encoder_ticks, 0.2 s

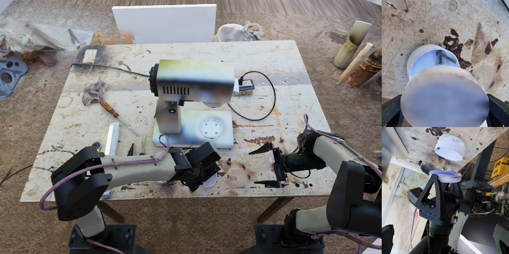R joints -12 82 43 -69 -62 48, 192 -201 152, 4 89 -45, -94 -12 -33, 89. L joints -62 101 63 -27 -3 -95, 196 -41 80, 25 -34 -91, 49 -76 42, 71. Camera -107 -3 856, 55 2 -84, 0 -100 -2
1907,2986,2535,1265,1345,2589,89,1340,3200,2762,1745,2009,970,71

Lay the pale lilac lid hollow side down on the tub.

1906,2978,2532,1245,1350,2591,90,1358,3280,2882,1585,2047,957,61
